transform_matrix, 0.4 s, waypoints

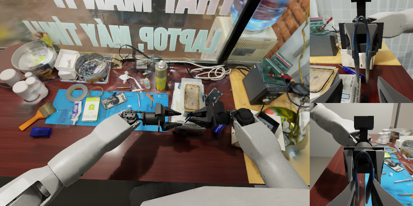R 380 -148 232, 24 97 -1, 97 -24 -1, 20. L 392 -108 203, -23 -97 1, -97 23 0, 47. Base. Head -12 62. Camera 170 47 818, 46 -10 -88, -21 -98 0
right matrix: 0.010 0.972 0.235 0.380 0.009 -0.235 0.972 -0.148 1.000 -0.007 -0.011 0.232; gripper: 0.020
left matrix: 0.000 -0.972 -0.234 0.392 0.006 0.234 -0.972 -0.108 1.000 -0.001 0.006 0.203; gripper: 0.047
base: 0.000 0.000 0.000
head: -0.214 1.081

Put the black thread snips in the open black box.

right matrix: 0.025 0.973 0.230 0.370 0.175 -0.231 0.957 -0.208 0.984 0.017 -0.176 0.240; gripper: 0.000
left matrix: 0.011 -0.981 -0.195 0.398 -0.049 0.194 -0.980 -0.081 0.999 0.020 -0.046 0.204; gripper: 0.052
